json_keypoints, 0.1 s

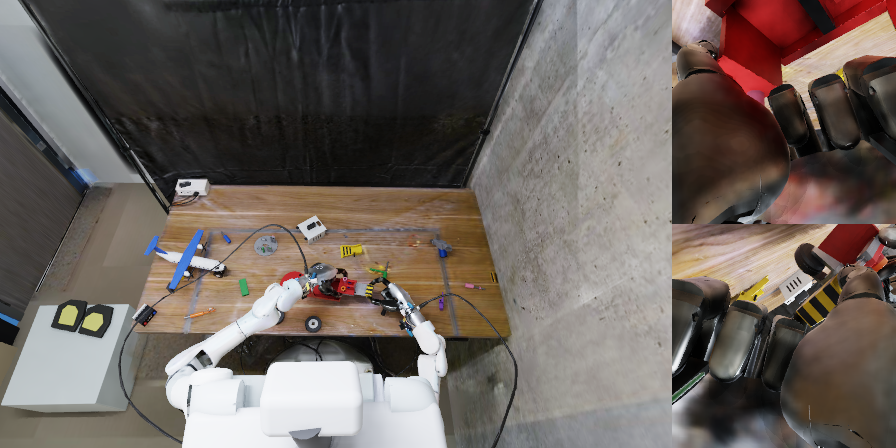R 418 -192 114, 24 87 -44, -96 27 1, 41, tips -30 -136 240, -29 -190 242, -7 -144 142, 13 -146 138, 32 -150 128. L 446 -81 101, -13 -50 -85, 97 -25 0, 57, tips -39 136 234, -41 207 235, -12 152 144, 5 158 133, 24 162 123. Camera -106 -29 1373, 55 -2 -83, -2 -100 2
{"right": {"points": [389.5, -296.3, 166.5, 447.4, -200.4, 113.8, 388.6, -183.9, 114.6], "thumb": [-30.0, -136.2, 240.1], "index": [-29.1, -189.6, 242.0], "middle": [-7.4, -144.1, 141.9], "ring": [12.5, -146.0, 137.6], "little": [32.2, -149.7, 128.0]}, "left": {"points": [461.9, -20.5, 203.4, 483.3, -90.7, 101.0, 409.3, -71.2, 100.8], "thumb": [-38.5, 136.4, 234.1], "index": [-40.6, 207.3, 235.0], "middle": [-12.2, 152.3, 144.0], "ring": [5.3, 158.4, 133.0], "little": [24.1, 162.5, 123.1]}}

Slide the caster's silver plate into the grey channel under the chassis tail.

{"right": {"points": [392.2, -289.6, 164.3, 430.4, -188.1, 111.9, 411.1, -182.7, 112.2], "thumb": [-29.9, -136.1, 240.1], "index": [-29.0, -189.2, 241.9]}, "left": {"points": [461.4, -20.9, 202.9, 461.5, -85.6, 100.5, 429.4, -77.0, 100.5], "index": [-40.3, 206.7, 235.0]}}
